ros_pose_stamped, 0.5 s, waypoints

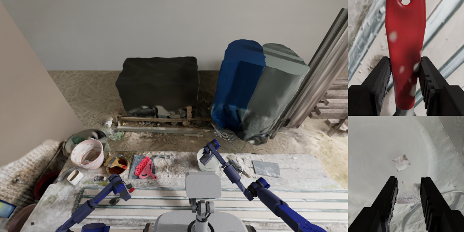R 625 -170 69, 27 -23 -94, 65 -67 35, 19. L 341 445 85, 3 -4 -100, -81 -59 0, 22. Camera -50 74 1318, 68 3 -74, 3 -100 -2
right_pose: {position: {x: 0.6253, y: -0.1701, z: 0.0693}, orientation: {x: 0.910, y: 0.373, z: 0.084, w: 0.159}}
right_gripper: {position: 0.0191}
left_pose: {position: {x: 0.3412, y: 0.4448, z: 0.0847}, orientation: {x: 0.892, y: -0.451, z: 0.025, w: 0.011}}
left_gripper: {position: 0.0223}

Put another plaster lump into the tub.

right_pose: {position: {x: 0.6245, y: -0.1701, z: 0.0542}, orientation: {x: 0.910, y: 0.374, z: 0.080, w: 0.158}}
right_gripper: {position: 0.0389}
left_pose: {position: {x: 0.3411, y: 0.4449, z: 0.0844}, orientation: {x: 0.892, y: -0.452, z: 0.024, w: 0.011}}
left_gripper: {position: 0.0000}
